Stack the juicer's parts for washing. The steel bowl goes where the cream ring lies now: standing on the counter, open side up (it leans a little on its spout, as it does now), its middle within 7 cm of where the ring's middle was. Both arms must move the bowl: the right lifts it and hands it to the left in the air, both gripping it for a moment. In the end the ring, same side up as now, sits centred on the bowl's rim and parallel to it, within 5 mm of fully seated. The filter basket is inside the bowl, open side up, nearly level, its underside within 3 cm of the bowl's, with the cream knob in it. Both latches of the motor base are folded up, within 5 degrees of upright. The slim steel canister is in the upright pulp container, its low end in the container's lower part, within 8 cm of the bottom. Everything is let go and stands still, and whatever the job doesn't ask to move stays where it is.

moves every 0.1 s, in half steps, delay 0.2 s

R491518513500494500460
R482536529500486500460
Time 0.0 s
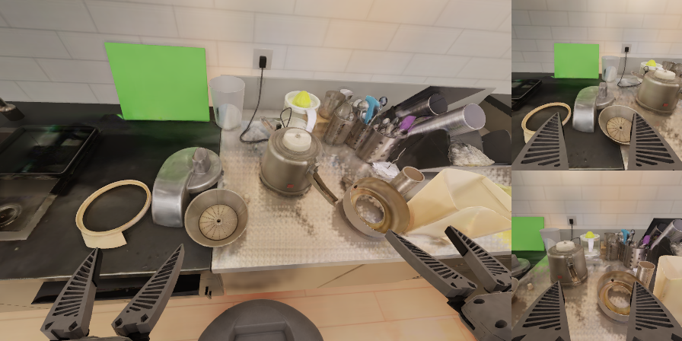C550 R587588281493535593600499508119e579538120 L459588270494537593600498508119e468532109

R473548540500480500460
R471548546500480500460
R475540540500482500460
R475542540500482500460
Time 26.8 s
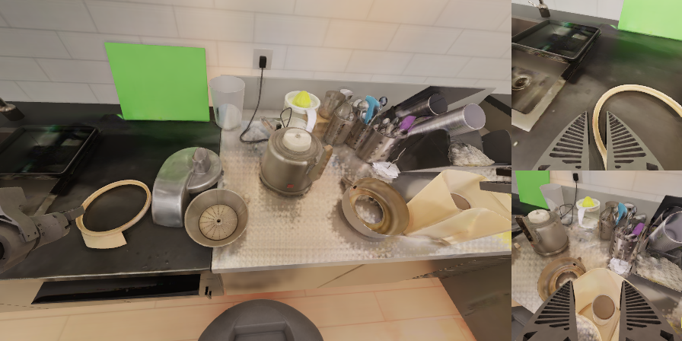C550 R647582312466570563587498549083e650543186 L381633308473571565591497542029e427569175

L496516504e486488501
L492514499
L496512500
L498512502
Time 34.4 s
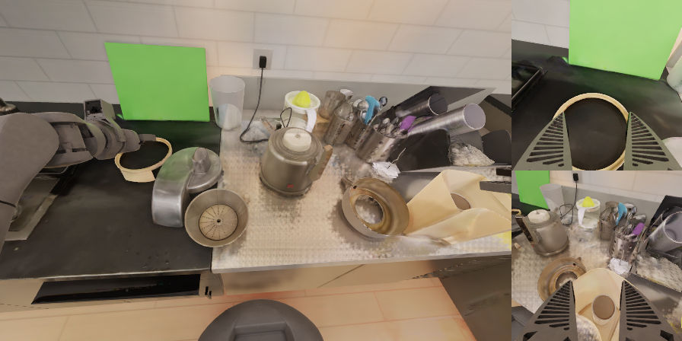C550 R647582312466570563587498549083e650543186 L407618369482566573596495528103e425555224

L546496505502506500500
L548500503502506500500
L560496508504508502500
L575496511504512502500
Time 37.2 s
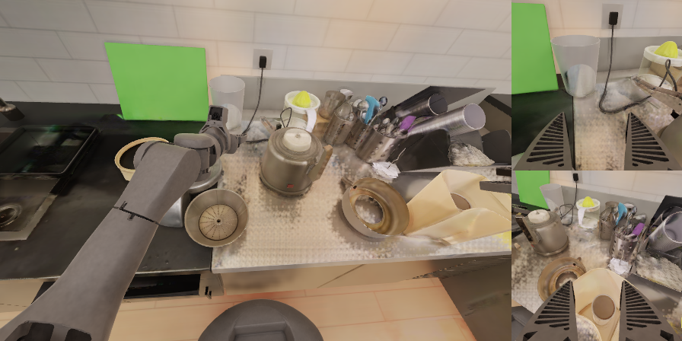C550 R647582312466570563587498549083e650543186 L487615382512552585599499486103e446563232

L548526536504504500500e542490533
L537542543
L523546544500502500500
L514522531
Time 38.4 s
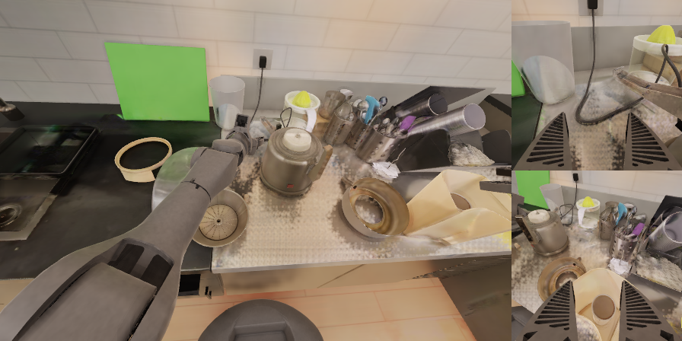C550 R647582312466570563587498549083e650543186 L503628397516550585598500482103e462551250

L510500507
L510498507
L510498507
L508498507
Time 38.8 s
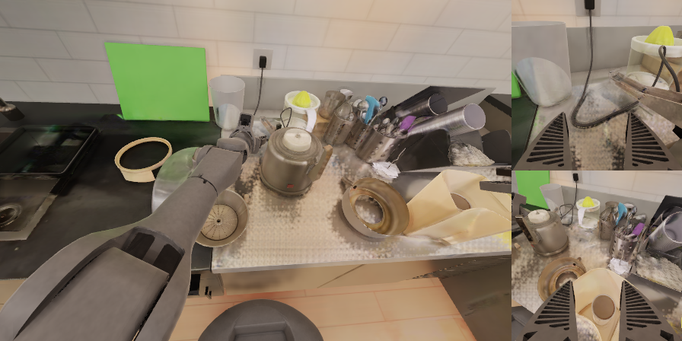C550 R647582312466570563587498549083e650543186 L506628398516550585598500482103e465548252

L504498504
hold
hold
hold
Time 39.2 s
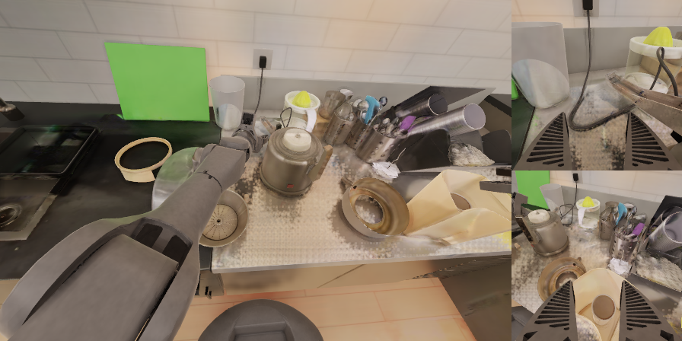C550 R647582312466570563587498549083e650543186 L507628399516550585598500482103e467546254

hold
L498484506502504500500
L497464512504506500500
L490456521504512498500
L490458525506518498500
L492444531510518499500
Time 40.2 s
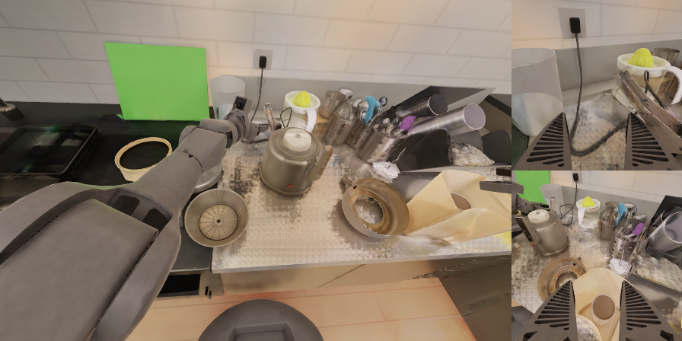C550 R647582312466570563587498549083e650543186 L508615404532544584593500464103e462539257

L511450489506516496500
L516460477504514498500
L518466469504512498500
L510484479502506498500
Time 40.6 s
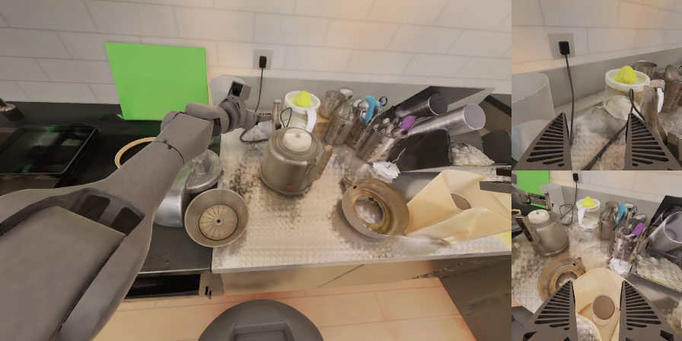C550 R647582312466570563587498549083e650543186 L511603404543539581588500453103e456540256

L501500492
L498504498
hold
hold
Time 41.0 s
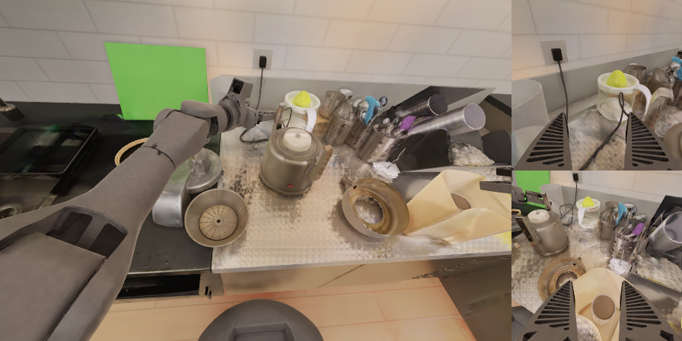C550 R647582312466570563587498549083e650543186 L513599401547537580586501449103e452544252

hold
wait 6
L500498498
hold
L500500498
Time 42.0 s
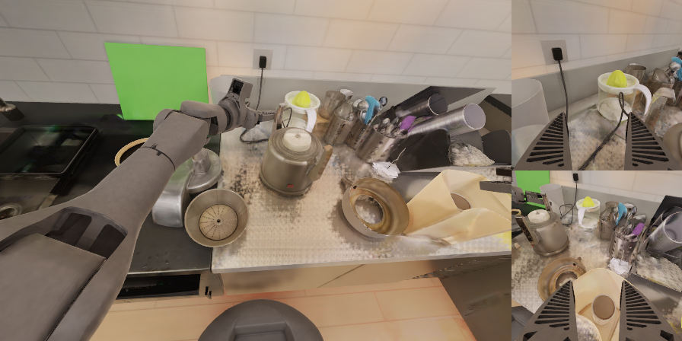C550 R647582312466570563587498549083e650543186 L513599400547538580586500449103e452544252

L500500498
L502500496
L502498496
L502498496
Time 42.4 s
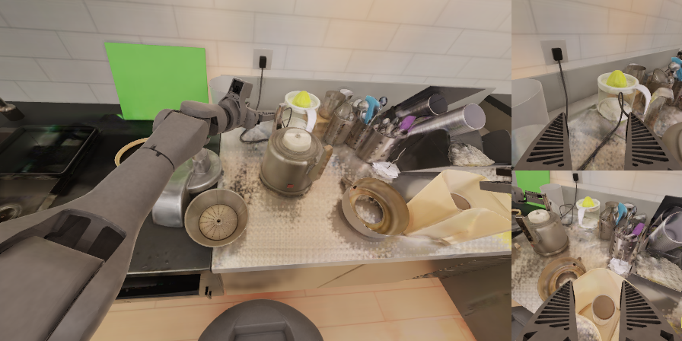C550 R647582312466570563587498549083e650543186 L513599400547538580586500449103e451544252

L502498496
L504500496
L504500496
L506500494
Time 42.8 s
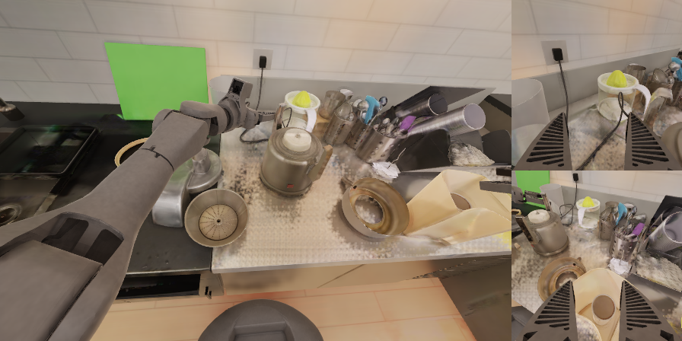C550 R647582312466570563587498549083e650543186 L513599400546538580586500450103e451545251

L500500500
hold
hold
L506494498
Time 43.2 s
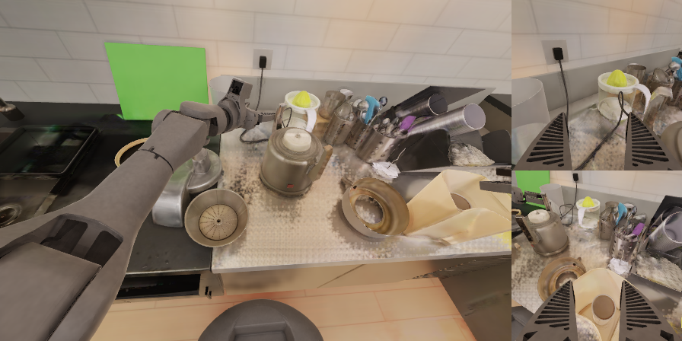C550 R647582312466570563587498549083e650543186 L512600399546538580587500450103e450545251

L506496498
L504498498
hold
hold
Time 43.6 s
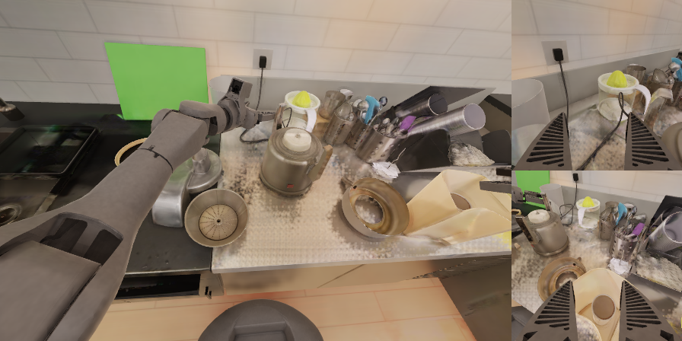C550 R647582312466570563587498549083e650544186 L513599400547537580586500450103e450545251

R470508496504498502460 L488498497
R442516492506496502460 L474496494
R451514490504496502476 L472498496
R451510490506498504500 L474498496
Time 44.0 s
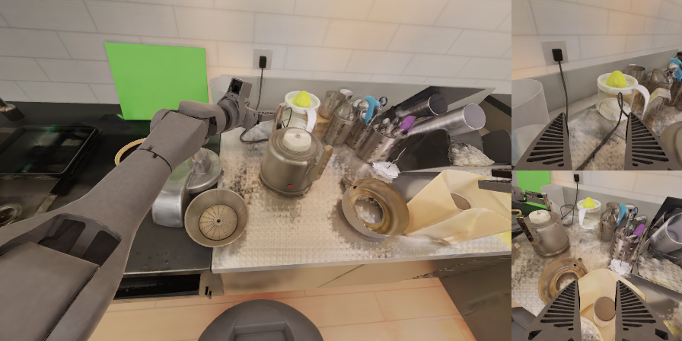C550 R643583312466569564587497550052e649545185 L512599399547537580586500449104e450545251

R437514487508496505500 L474496496
R423516484508494505500 L468496496
R447510490504496504500 L476498498
R446506492506498504500 L488500499
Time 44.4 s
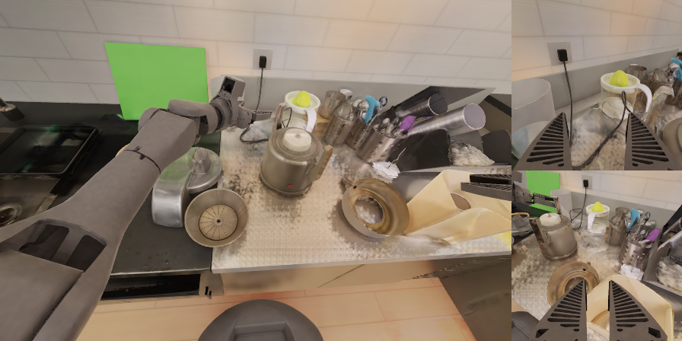C550 R632585310463565566585496552039e645551180 L508598398547537580586500449104e447546249

R434504491508496505500 L494500500
R421504486508494505500 L496500500
R449502490506496502500 L496500502
R451516490506496504500 L496500502
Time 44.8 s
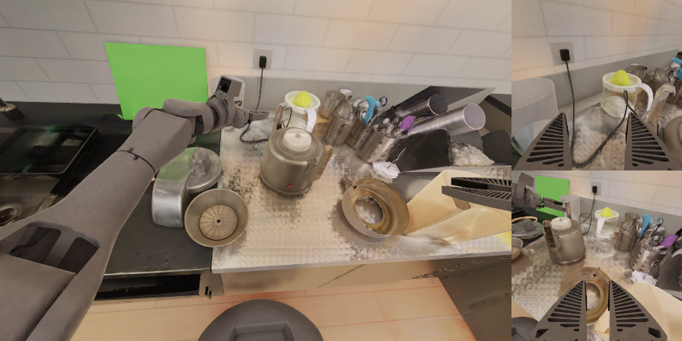C550 R620586309460561568584495554039e641555175 L506598398547537580586500449104e446546248

R442532492508496505500
R437540489510494505500
R460524493508496503500
R470534494506498502500
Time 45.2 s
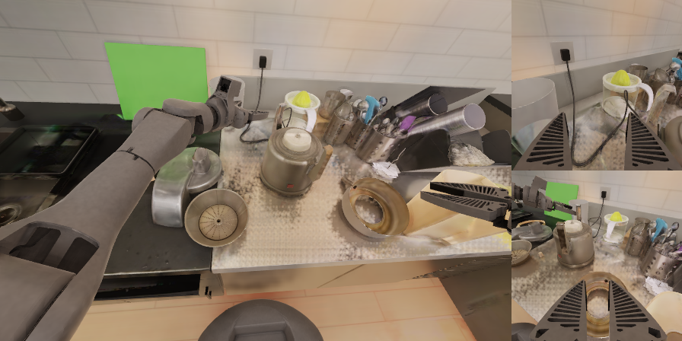C550 R607591307455556569582495557039e635560170 L506598398547538580586500449104e445546248

R466552496508496503500
R462562493510496505500
R478540494506498502500
R482542495506498502500
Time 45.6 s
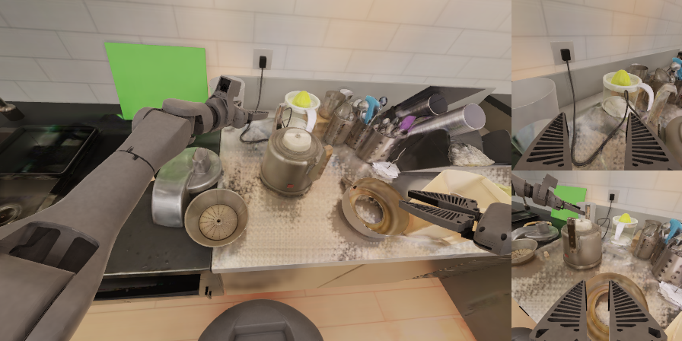C550 R600599306452552570580494559039e630562165 L505598398547538580586500449104e445546248

R476556496508496503500
R476558496506498502500
R484544499506498502500
R486534501506498502500
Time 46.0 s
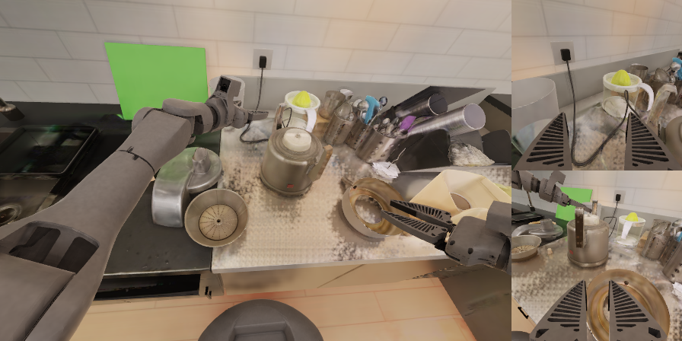C550 R595609305449548571579493561039e625565161 L505598398547538580586500449104e445546248

R488526501
R490520501504498500500
R492516503
R492514503
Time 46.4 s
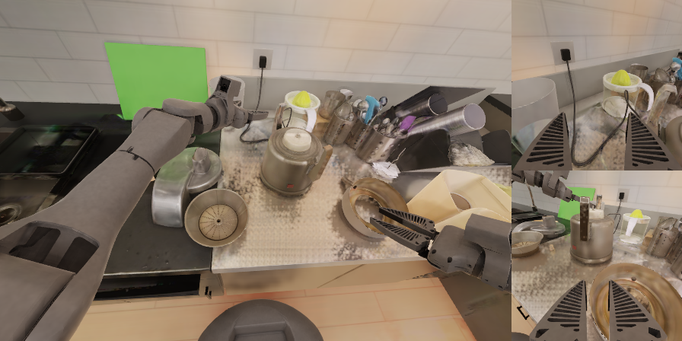C550 R592616304447546572578492562039e622566160 L505598398547538580586500449104e445546248

R494510504504500500500
R496508504
R496508504
R496506504
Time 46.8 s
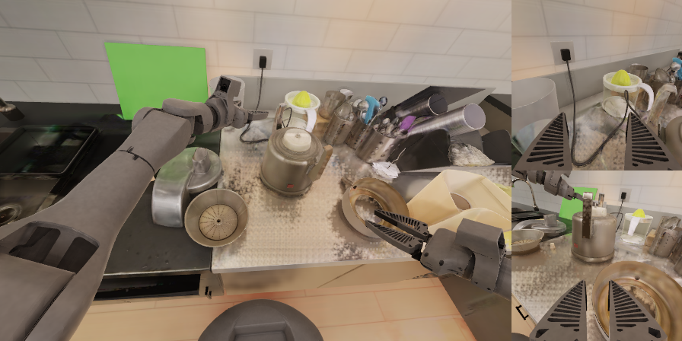C550 R591619304447544572577491563039e621567159 L505598398547538580586500449104e445546248

R496506504502500500500
R498504504
R500502504
R498500504
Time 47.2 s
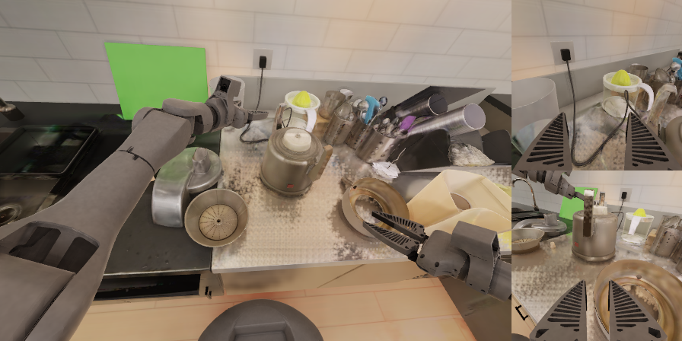C550 R590621304447544572578491563039e620568159 L505598398547538580586500449104e445546248

R498498504
R500498504
R500498504
hold
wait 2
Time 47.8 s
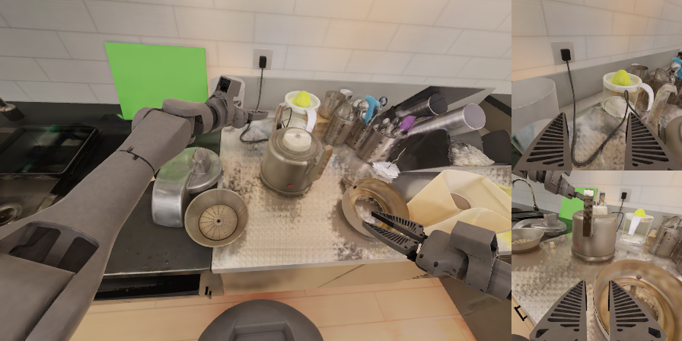C550 R590621304447544573578491563039e620568160 L505598398547538580586500449104e445546248

R494516504502498500500
R487530507
R489530507
R495514508
R497512508
R495514508
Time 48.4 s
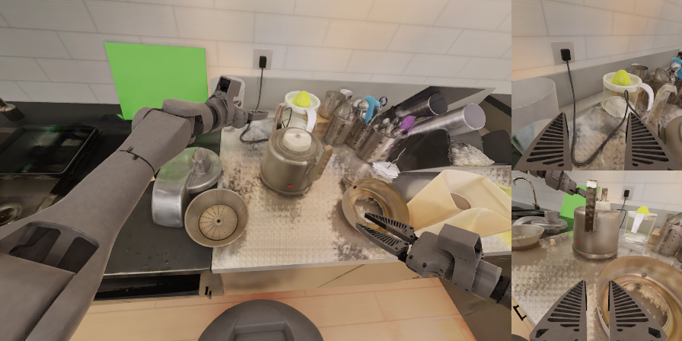C550 R588626305446543572577490563039e618570161 L505598398547538580586500449104e445546248

R497514508
R498510506
R498508506
R498508506
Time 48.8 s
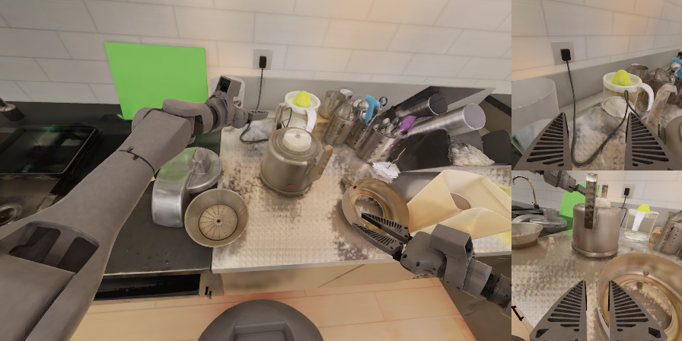C550 R587629306446543572577490563039e618571163 L505598398547538580586500449104e445546248

R500508506
R500508504
R500506502
hold
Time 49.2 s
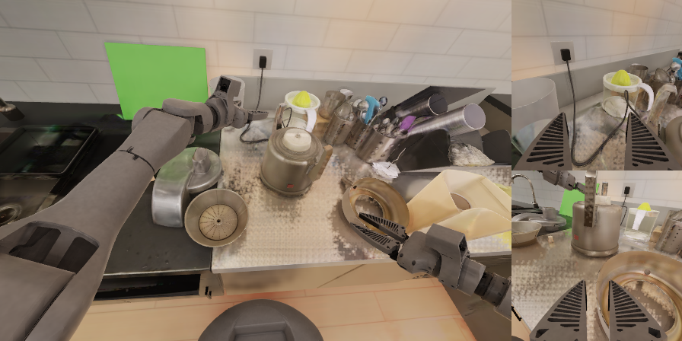C550 R586630307446543572577490563039e617571164 L505598398547538580586500449104e445546248

hold
hold
hold
R500500500502500500461 L496498470500498502460
R500500502502500500461 L490496439500496502460
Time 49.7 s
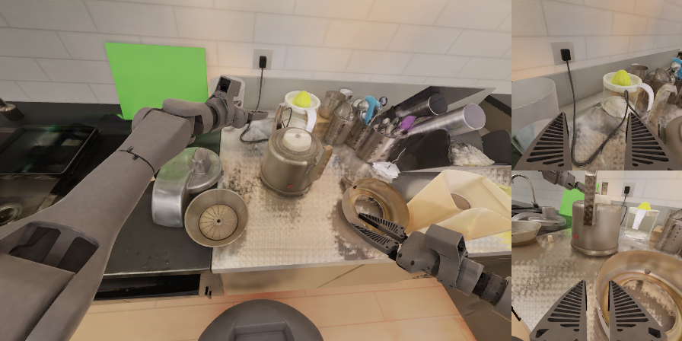C550 R586631307446543572577490563039e617572164 L505598398547538580586500449104e445547248

R500500500500500500480 L492510447498498502460
R499488492500500500492 L492516445496498502479
R499474484500498498492 L489504435496496502487
R500466478500498498493 L490506421496496504500
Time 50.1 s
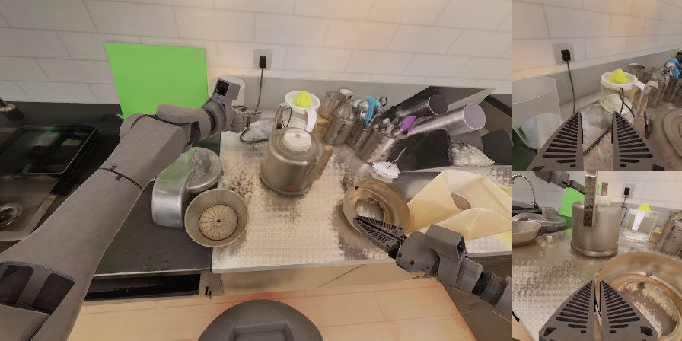C550 R586630308446542573577490563008e617571164 L504596390545538581587501451047e440553240

R497476484 L494512443
R476484470498494500493 L494512445498498502500
R461484453498490498493 L489504435498496502500
R450482444500488498493 L490506421496496502500
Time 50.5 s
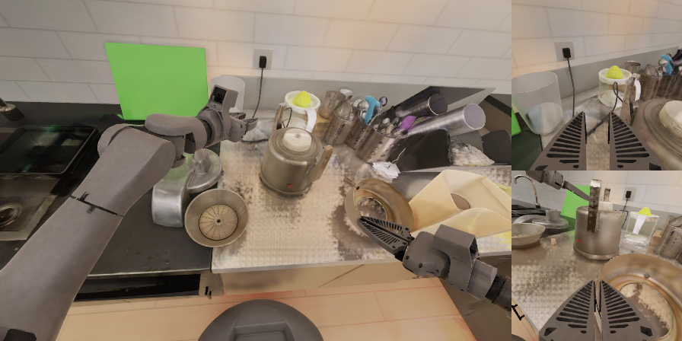C550 R585626305446543572576488564008e618569160 L502595379543539581588502453040e434558230

R467492460500492498493 L494510443
R463490463500490498493 L494512443496498502500
R449484456500488498493 L491504433498496504500
R439484450500486496493 L492506419e493526433
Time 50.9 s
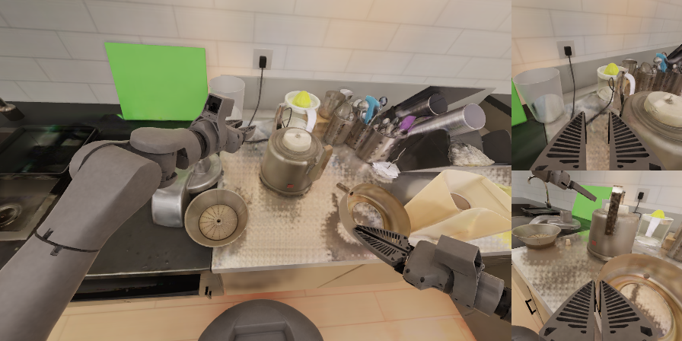C550 R578624296442544568572488569008e619566155 L500594367541540582589502455040e430562220

R461492463500490498493 L496510442e499520454
R456490475500490498493 L500512442496498502500
R440484476500488496493 L497502434496496502500
R428480473500486496493 L494502421
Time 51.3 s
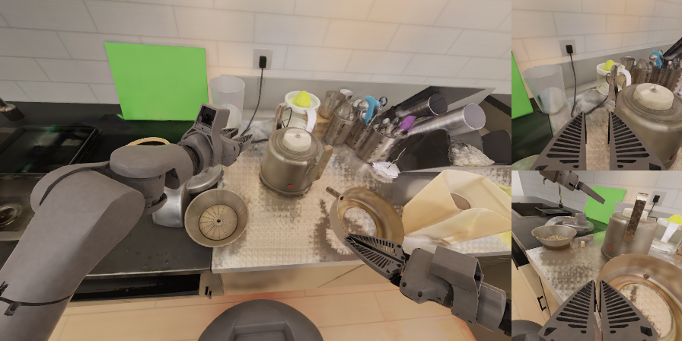C550 R569621289438545564566486574008e619563151 L498594355538541583590503457040e428566209

R455488483500490498493 L496508444496498502500
R453488491500492498493 L496510442
R438484496500490496493 L493502433498496502500
R426474499502486496493 L492506421496496504500
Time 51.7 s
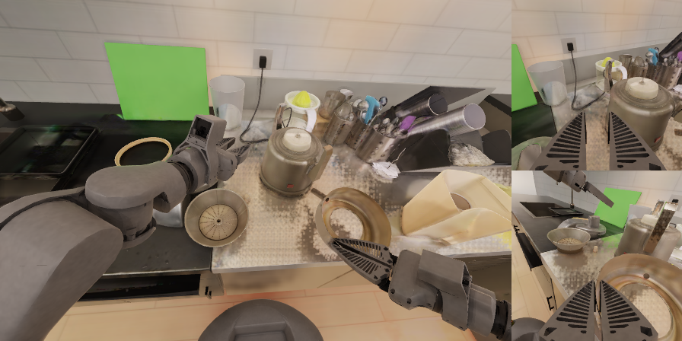C550 R557619285434547559560485579008e621562151 L496593344536543583591503459040e427567200

R454480505504490496493 L498508442
R452480501504492496493 L496506444
R438480496502490496493 L491502433498496502500
R426474493502486498493 L492504419496496502500
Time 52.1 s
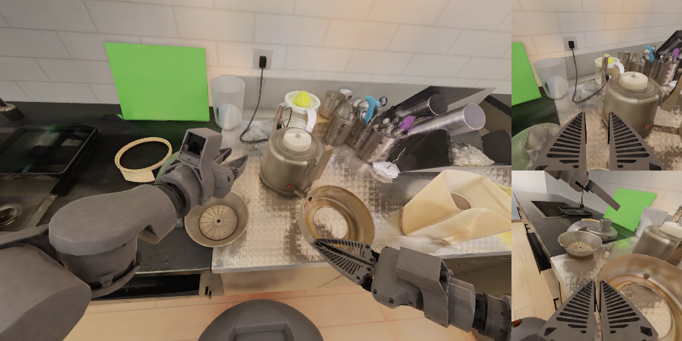C550 R546617284431548554554484583008e622564155 L495592332534544583592504460040e426568190

R456480503502492498493 L498506442
R456480497502492496493 L498508444496498502500
R443480486502490496493 L493502433
R431474481502486496493 L494502419496496502500
